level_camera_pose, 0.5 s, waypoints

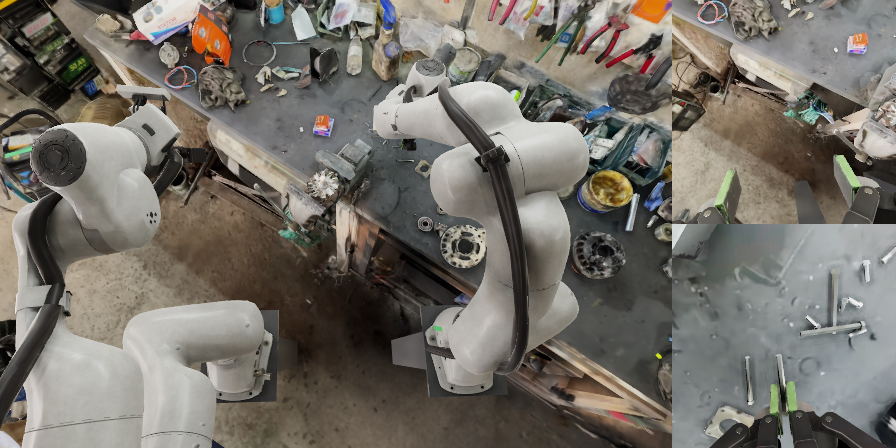R 215 1048 629, 0 100 -1, -4 1 100, 8. L -333 688 389, -1 87 50, 100 0 1, 87. Camera 1088, -1 94 33, 100 1 0
R554762407500600499496501600008 L417672347499587550600500501087

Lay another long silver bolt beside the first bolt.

R556766404500600500506500600000
